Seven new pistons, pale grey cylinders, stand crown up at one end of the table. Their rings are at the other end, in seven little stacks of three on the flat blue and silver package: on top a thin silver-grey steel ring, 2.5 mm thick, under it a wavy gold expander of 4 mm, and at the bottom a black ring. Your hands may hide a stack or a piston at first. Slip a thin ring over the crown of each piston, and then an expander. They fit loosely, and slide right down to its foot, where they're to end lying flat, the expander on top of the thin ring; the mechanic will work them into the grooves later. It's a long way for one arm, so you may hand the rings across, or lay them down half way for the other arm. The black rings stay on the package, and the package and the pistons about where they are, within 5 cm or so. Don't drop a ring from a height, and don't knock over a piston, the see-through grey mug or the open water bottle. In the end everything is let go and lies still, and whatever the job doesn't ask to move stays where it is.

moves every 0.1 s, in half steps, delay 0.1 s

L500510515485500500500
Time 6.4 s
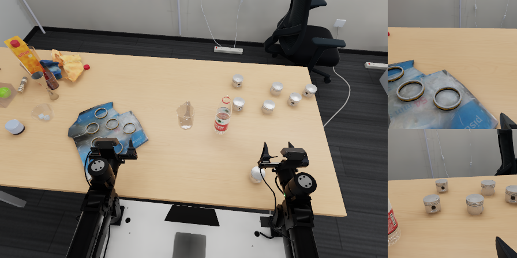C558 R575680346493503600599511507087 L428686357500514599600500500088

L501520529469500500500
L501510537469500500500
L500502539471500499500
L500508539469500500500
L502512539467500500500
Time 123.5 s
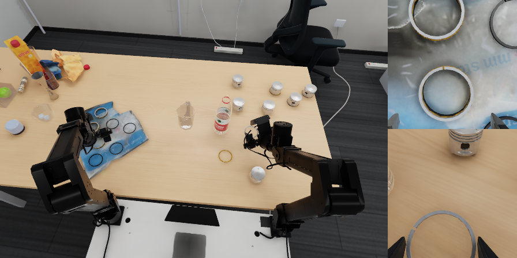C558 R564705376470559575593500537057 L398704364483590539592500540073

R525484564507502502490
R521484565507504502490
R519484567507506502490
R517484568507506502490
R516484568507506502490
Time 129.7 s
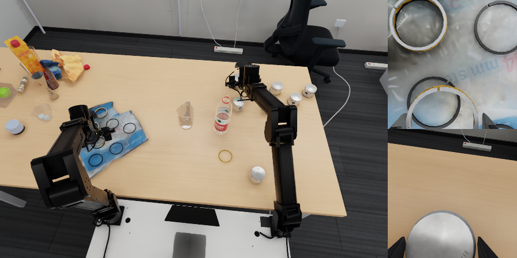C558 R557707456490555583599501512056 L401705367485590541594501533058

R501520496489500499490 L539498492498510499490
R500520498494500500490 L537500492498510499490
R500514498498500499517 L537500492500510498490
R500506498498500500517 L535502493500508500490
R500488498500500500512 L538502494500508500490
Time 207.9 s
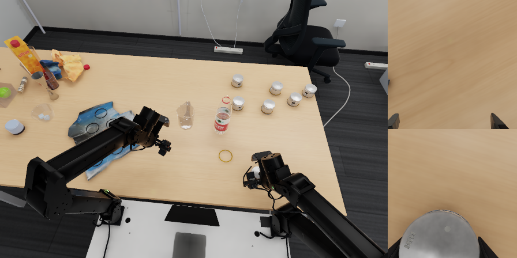C558 R562710327489586549598501520061 L465695357522590537586500449072

R500490500500500500512
R501476498
R501454498498494499500
R501442498493488498500
R485450506493484496500
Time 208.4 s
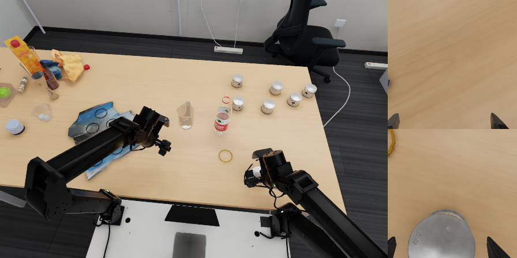C558 R562703328488586550598501522072 L465695357522590537586500449072

R471464514491484496500
R459486525491484496500
R455500532493484498500
R453516535496484499500
R452520537498484500500
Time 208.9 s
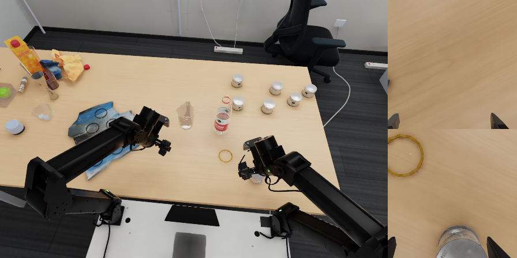C558 R555699334486590541594500534072 L465695357522590537586500449072

R453526535498484500500
R454528537498484500500
R455524534498486500500
R460516531500488500500
R467510525500490500500
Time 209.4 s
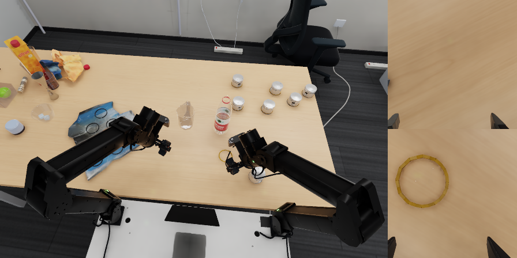C558 R545706342482592536590500545072 L465695357522590537586500449072

R481504513500492500500
R484502510498494500500
R484502510498494500500
R484504510
R484502508498494500500
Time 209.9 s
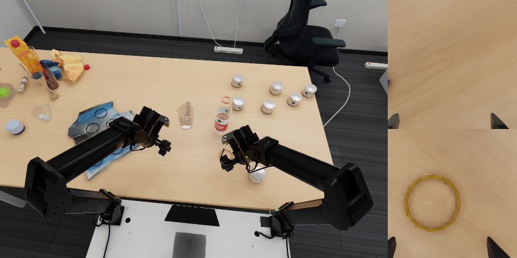C558 R540709346481592534587500549072 L465695357522590537586500449072

R486502508
R486502508
R487502507500496500500
R489500507
R494498501
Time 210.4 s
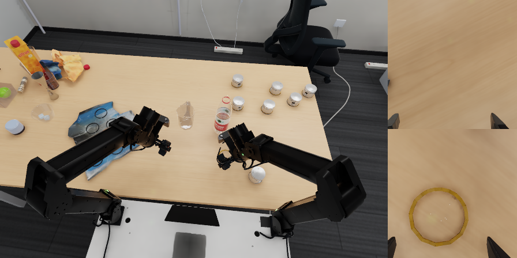C558 R537710348480592533586500551072 L465695357522590537586500449072

hold
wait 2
R490512509498506500500
R482526519498514500500
R486530518500520500500
R493524512502522501500
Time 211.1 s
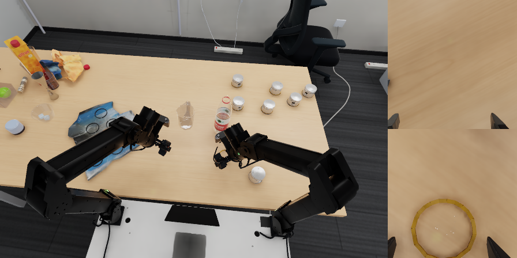C558 R535713349481593532587501549072 L465695357522590537586500449072

R500512506502514501495
R502506501500508500495
R504504501
R504504499
R502504500
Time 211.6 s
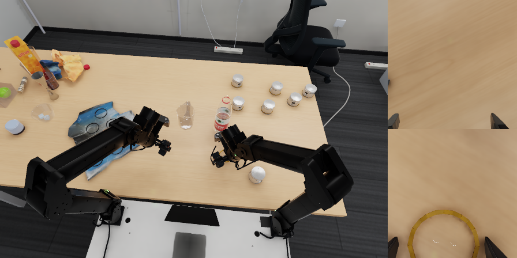C558 R534715351483592535591501542068 L465695357522590537586500449072

R504504499
R504502499500500498478
R501502498500500498478
R501504498498500499488
R501504496498500500488
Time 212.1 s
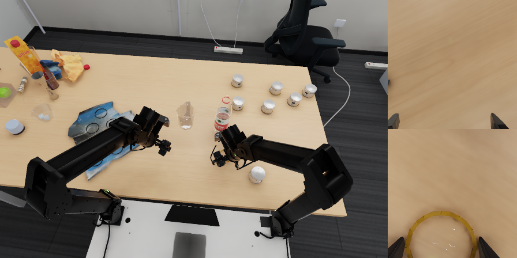C558 R534715351483592535591500541058 L465695357522590537586500449072

R501502496498500500488
hold
R503500497
R503488497
R501476498
R508454492504504501490
R510434491512506505490
R522432482516508504490
R534442473515510502490
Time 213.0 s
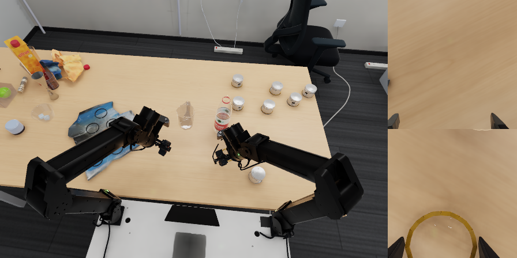C558 R536705348483590539592501539058 L465695357522590537586500449072

R542454464513510503490
R544458464514508505490
R548470461514508505490
R551478458513510503490
R553488457513510503490
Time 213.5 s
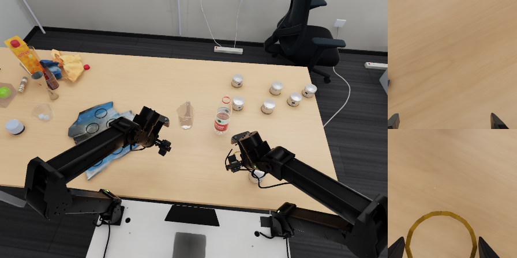C558 R547698338483585549595500532058 L465695357522590537586500449072

R553494457515510502490
R553500457513510503490
R550502462513510503490
R533502475509506502490
R528502480509506502490
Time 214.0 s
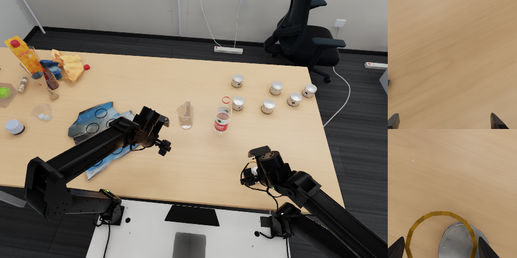C558 R558698328483580558596501527058 L465695357522590537586500449072

R526502481509506502490
R526502481506506500490
R523500486506504500490
R518498491506504500490
R507502496
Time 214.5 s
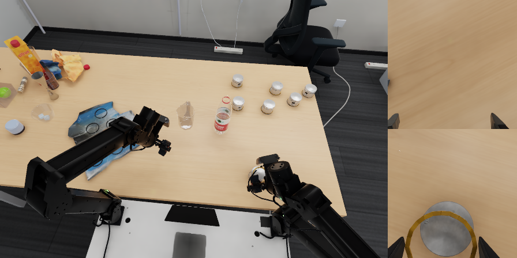C558 R563700324485577562597501523058 L465695357522590537586500449072

R500508502
R500508506
R499504511
R497504511
R496500509
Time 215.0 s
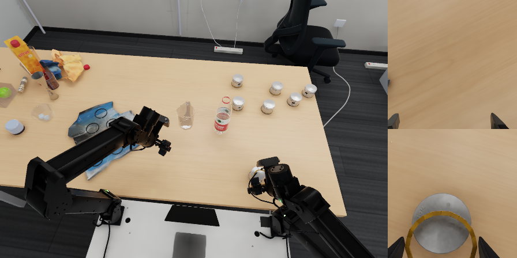C558 R564704323486577562598500522058 L465695357522590537586500449072

R496494507
R496490507
R496490507
R498490507
R498490507
R500492506
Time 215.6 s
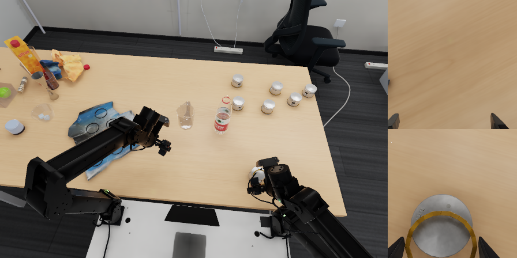C558 R563704323485577562598501522058 L465695357522590537586500449072

R499494504
R499494502
R500496502
hold
hold
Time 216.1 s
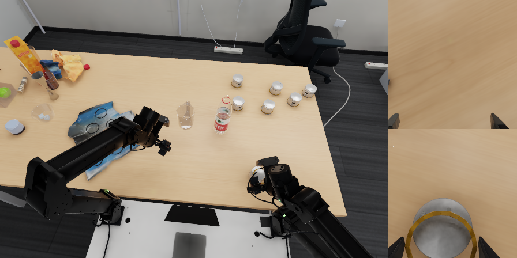C558 R563703324485576563597501522058 L465695357522590537586500449072

hold
R498502507
R497504513
R497504513
R496506509
R495506505
R496506501
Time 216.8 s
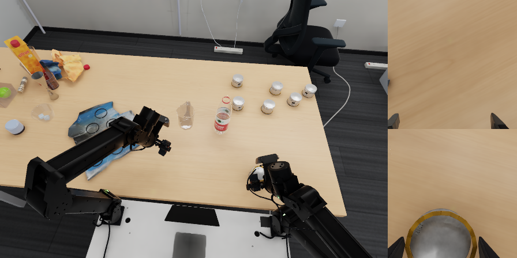C558 R563703327485575564598500522058 L465695357522590537586500449072

R496506499
R498506499
R498508500494498500490
R497508503489498499490
R497506503485498498490
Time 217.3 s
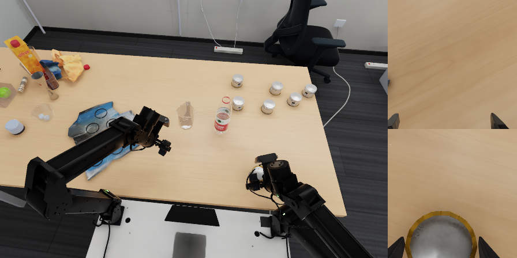C558 R563704327486577562597500522058 L465695357522590537586500449072

R495504505483498498490
R497508503481498497490
R498512499481498497490
R497516497485498498490
R499522496487500497490
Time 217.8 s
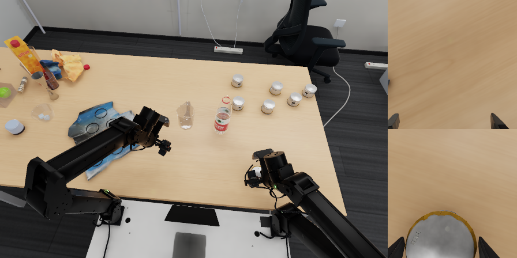C558 R563706328488586550597501523058 L465695357522590537586500449072

R500522498491500498490
R498520499
R497514497496498501515
R499508496498500500515
R499492496498500500511
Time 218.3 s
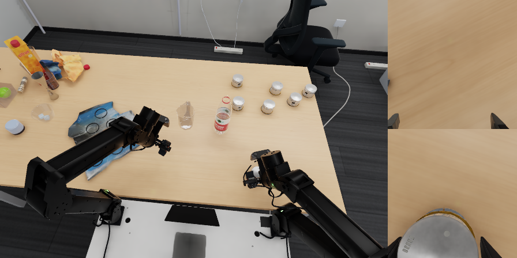C558 R563709328489588546597500522066 L465695357522590537586500449072

R501478496
R500454494511504503500
R502438491524508504500
R511436501530512505500
R520442513532514502500
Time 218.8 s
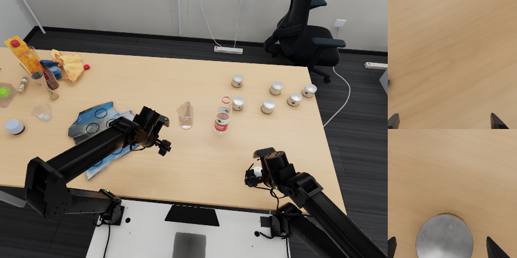C558 R562699328488581557598500520072 L465695357522590537586500449072

R530454529532514502500
R536460542534512504500
R533464547532508504500
R521470540528504503500
R515474533523502502500
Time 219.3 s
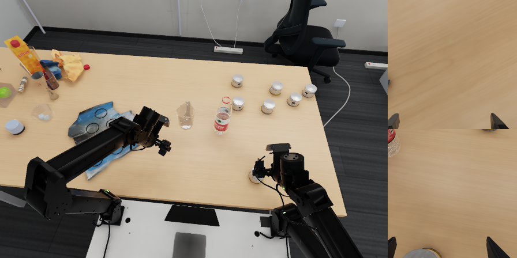C558 R570689337494561579600500508072 L465695357522590537586500449072

R507484521515500502500
R504486517513500503500
R506488515511500501500
R508488516511500501500
R506490515511500501500
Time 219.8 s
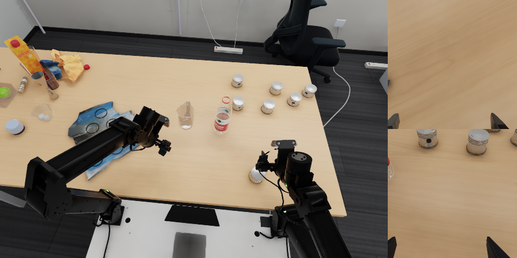C558 R573686341495553585600500506072 L465695357522590537586500449072

R503492514509500502500
R503492512509500502500
R503490512509500502500
R503492512509500502500
R500496508
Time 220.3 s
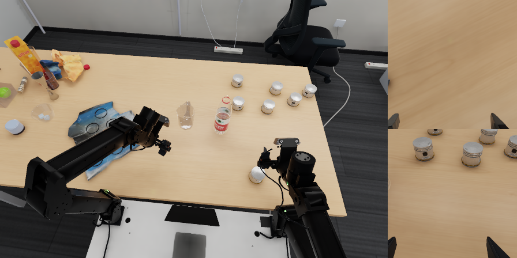C558 R574684344496547588600500504072 L465695357522590537586500449072

R499500502
hold
hold
hold
hold
hold
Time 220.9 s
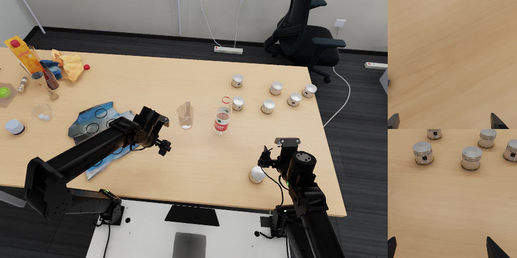C558 R575684345496545589600501504072 L465695357522590537586500449072

hold
hold
hold
hold
hold
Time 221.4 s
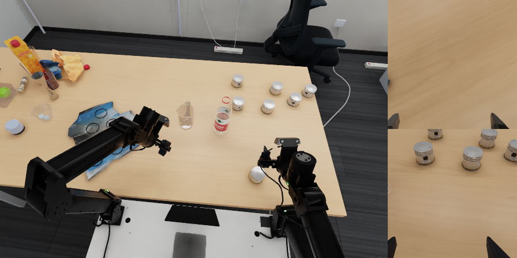C558 R574684345496545589600501504072 L465695357522590537586500449072

hold
hold
hold
hold
hold
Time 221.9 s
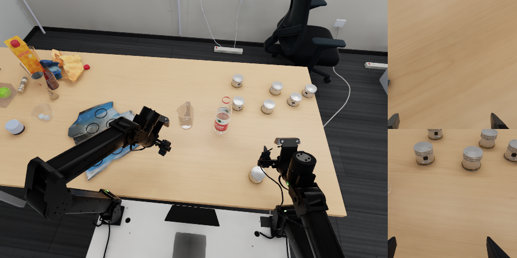C558 R574684345496545589600501504072 L465695357522590537586500449072

hold
hold
hold
hold
hold
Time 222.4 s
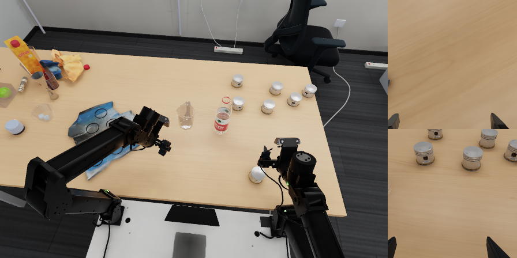C558 R574684345496545589600501504072 L465695357522590537586500449072

done
